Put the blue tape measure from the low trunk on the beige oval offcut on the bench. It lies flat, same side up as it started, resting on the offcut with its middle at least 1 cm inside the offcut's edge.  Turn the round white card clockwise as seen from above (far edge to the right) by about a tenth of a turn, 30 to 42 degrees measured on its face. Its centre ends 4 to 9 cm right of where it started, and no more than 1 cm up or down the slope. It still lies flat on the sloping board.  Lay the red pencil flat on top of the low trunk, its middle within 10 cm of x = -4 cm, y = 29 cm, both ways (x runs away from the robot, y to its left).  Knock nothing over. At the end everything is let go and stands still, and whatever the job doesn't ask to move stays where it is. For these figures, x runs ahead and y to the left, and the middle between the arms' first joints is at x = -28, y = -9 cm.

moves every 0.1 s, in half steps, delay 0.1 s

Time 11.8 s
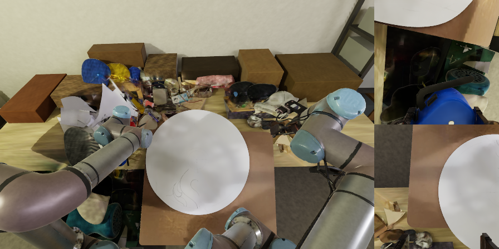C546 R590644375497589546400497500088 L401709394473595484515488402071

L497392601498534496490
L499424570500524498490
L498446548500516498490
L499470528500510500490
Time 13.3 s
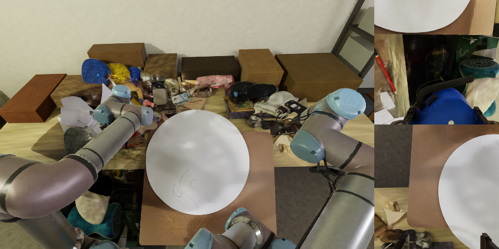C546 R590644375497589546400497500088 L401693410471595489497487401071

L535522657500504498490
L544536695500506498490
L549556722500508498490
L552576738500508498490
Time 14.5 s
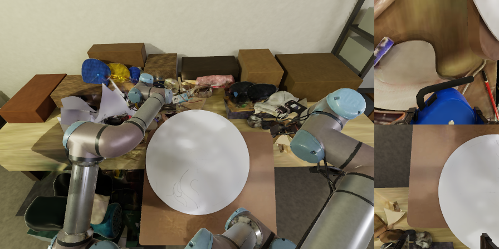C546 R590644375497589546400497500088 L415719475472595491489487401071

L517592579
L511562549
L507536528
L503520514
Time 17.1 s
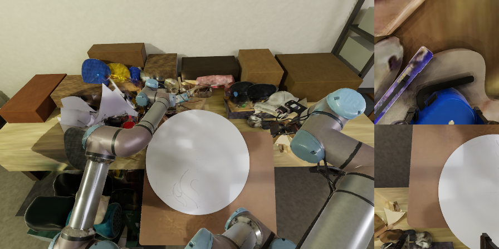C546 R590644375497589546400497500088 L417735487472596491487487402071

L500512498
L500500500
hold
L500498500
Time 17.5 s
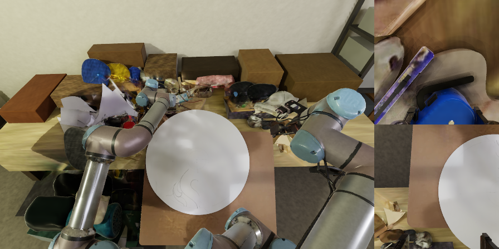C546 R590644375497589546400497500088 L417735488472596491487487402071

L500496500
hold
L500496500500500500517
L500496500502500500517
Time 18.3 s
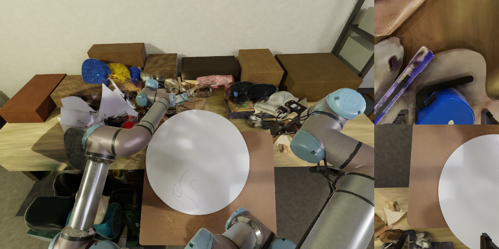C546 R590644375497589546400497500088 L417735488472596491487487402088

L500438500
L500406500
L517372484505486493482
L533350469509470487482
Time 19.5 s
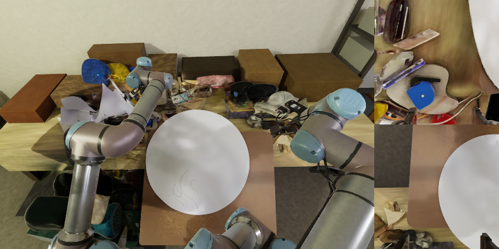C546 R590644375497589546400497500088 L428695478488599494518496402070

L509476489502492496500
L505490493
L504496496
hold
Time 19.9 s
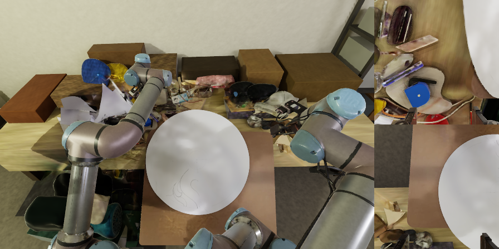C546 R590644375497589546400497500088 L430691476491599495523497403070

hold
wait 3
L502506502502498498500
L514520503503494494500
L530540503507486485500
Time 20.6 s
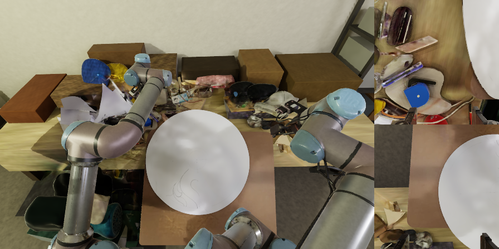C546 R590644375497589546400497500088 L430691476492600495524497403070

L550560499510478477500
L568578494511472467500
L581592486512466459500
L588598474512464453500
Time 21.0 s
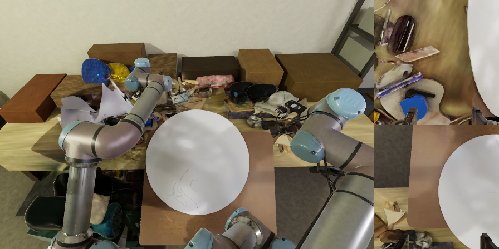C546 R590644375497589546400497500088 L436697476500600498531498405070

L591598461511462449500
L590592447509462449500
L583580438507466449500
L572566433506470453500
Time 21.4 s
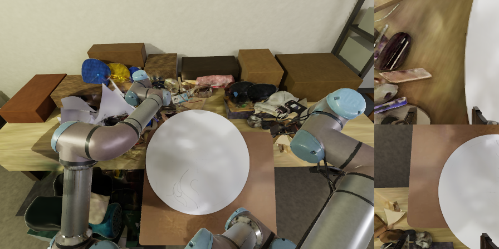C546 R590644375497589546400497500088 L446708473518598504543496410070

L558552436504476459500
L541536448503482470500
L525522464502488480500
L514512479501492490500
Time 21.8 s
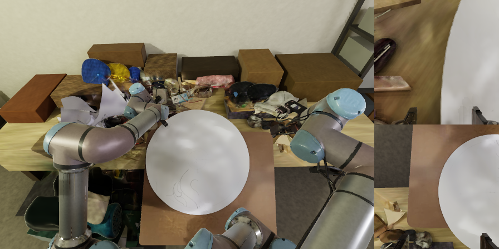C546 R590644375497589546400497500088 L455716465536593510552488416070

L505506489499496494500
L502502496
hold
hold
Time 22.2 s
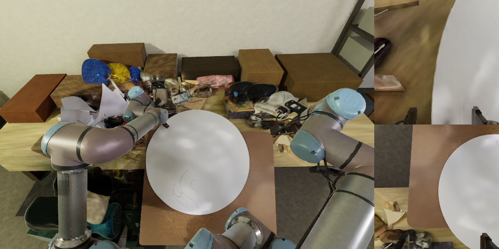C546 R590644375497589546400497500088 L456717463539591511554487417070

hold
R503500506
R508496525
R517494555498502500500
R525492596
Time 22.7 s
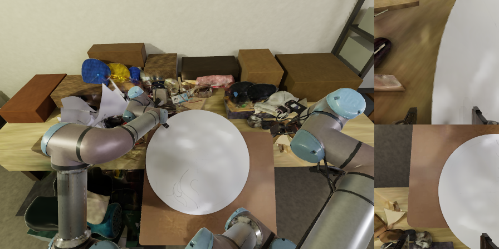C546 R590644376497589546400497501088 L456717463540591511554486417070

R527496640498504498500
R522506689
R506522734500506496500
R480544777502506496500
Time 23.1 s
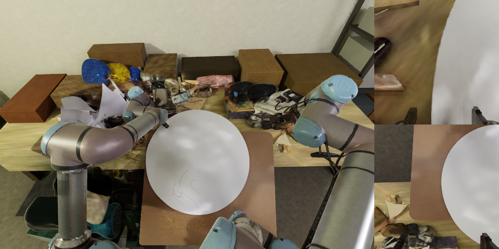C546 R594643390498589545400497502088 L456717463540591511554486417070

R473542725502506496500
R441564749504506498500
R400592768508508497500
R412578715506506499500
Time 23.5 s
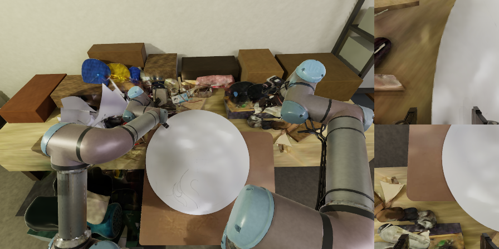C546 R591648420501589545400499504088 L456717463540591511554486417070

R370606739508506499500
R396584672506504501500
R351614695510506501500
R381590644508504501500
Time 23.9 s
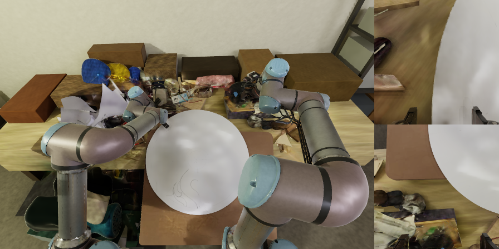C546 R578659447502588548400499507088 L456717463540591511554486417070

R335622666510506503500
R369596623508504501500
R326626637510504503500
R292648636513506505500
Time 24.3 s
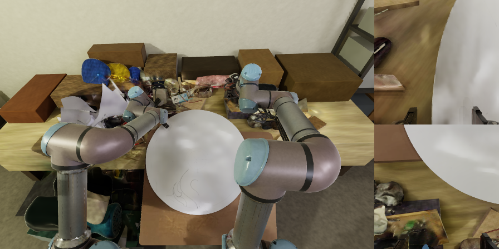C546 R561672466502586551400498509088 L456717463540591511554486417070

R327624606511504505500
R308636598511504507500
R311634580511504507500
R321628567509504507500
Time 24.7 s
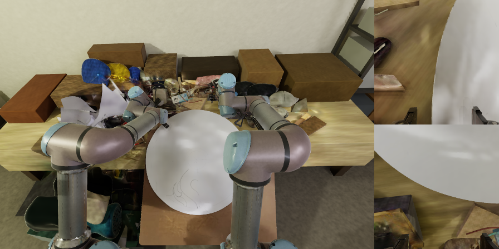C546 R539687480502584555401495510088 L456717463540591511554486417070

R354606548507504505500
R398574530504502504500
R439544516
R469524509
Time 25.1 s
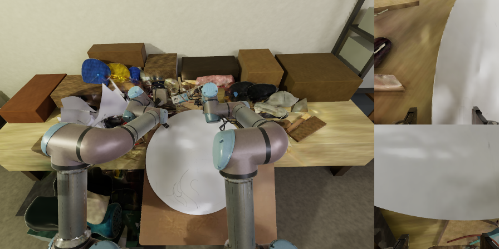C546 R521700487500582557401492512088 L456717463540591511554486417070

R484512505
R492506503
R496504502
hold
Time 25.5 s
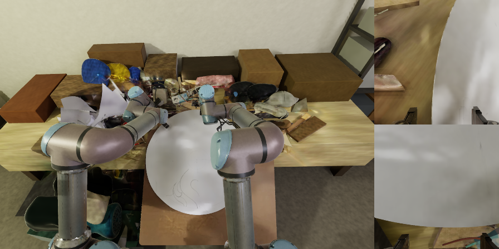C546 R518703487500582558401492512088 L456717463540591511554486417070

hold
hold
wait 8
R500498498500500500460 L500502500500500500472
R500498498500500500460 L502504500500500500472
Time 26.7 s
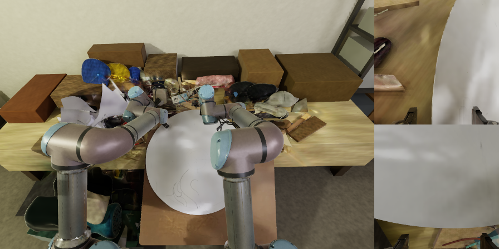C546 R518703488500582558401492512088 L456717463540591511554486417070

R500500498500500500460 L502506502500500500472
R500500500 L502506502
R500500500500500500460 L502508502500500500487
R500500500500500500460 L502508502
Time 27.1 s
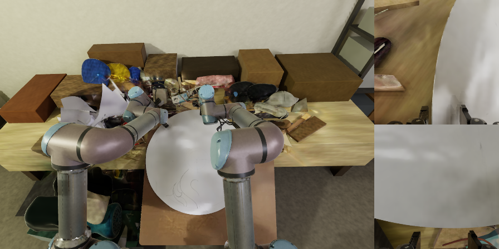C546 R518703487500582558401492512055 L456718463540591511554486417042

R500500500500500500460 L502508502
R500500500500500500460 L504508502
R500500500500500500460 L504508502
R500502498500500500472 L504508502
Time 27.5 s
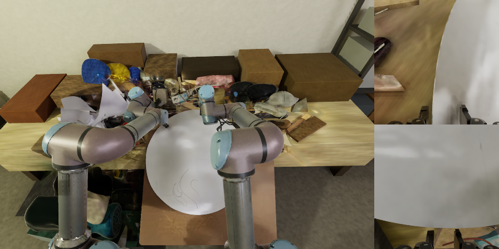C546 R518703487500582558401492512021 L456718463540591511554486417042

R500502498500500500487 L504508500
R500502498500500500492 L502510500
L502510500
L502510502
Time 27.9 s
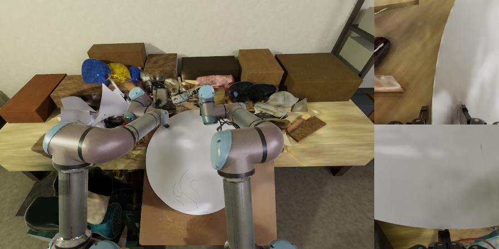C546 R518703487500582558401492512000 L457719463540591511554486417042

L504510502
L504510502
R500500498 L504508502
L504508502
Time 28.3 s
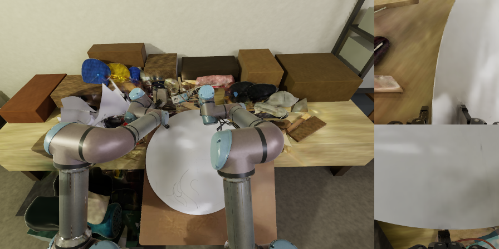C546 R518703487500582558401492512000 L457720463540591511554486417042

L504508502
L500500500
hold
L500498498
L498498498
L498496496
L498494496
L498494496
L496490496
L494484499
L494486499500500500460
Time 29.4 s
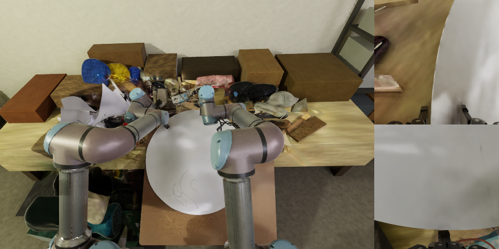C546 R518703487500582558401492512000 L457720463540591510554486417042

R500502500 L494488501500500500460
R512502497500502502500 L504486504500502502460
R524504496500506504500 L515484509502504504490
R536504495501508506500 L525480514503508506469
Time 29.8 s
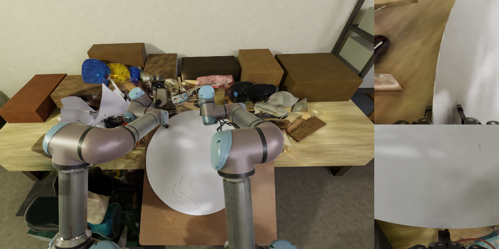C546 R519703487500582558401492512000 L457719463539591510554486417031

R544504494501510508500 L532478515503510506469
R548504494501510508500 L536480517501510508469
R550504493499510508500 L536482517501510508490
R550506493499512508500 L536482517501510508490
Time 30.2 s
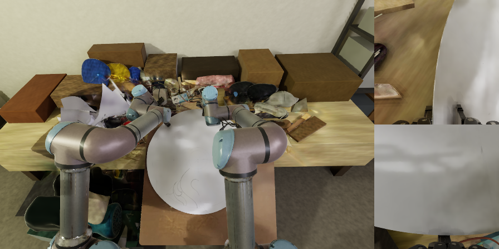C546 R523704486500582558402489516000 L460717464538592509551488415031

R548506494499510508500 L536482517501510508490
R547506492501512508500 L536484517501510508490
R547506492501510508500 L536484517501512508490
R547506490501512508500 L538486517501512508490
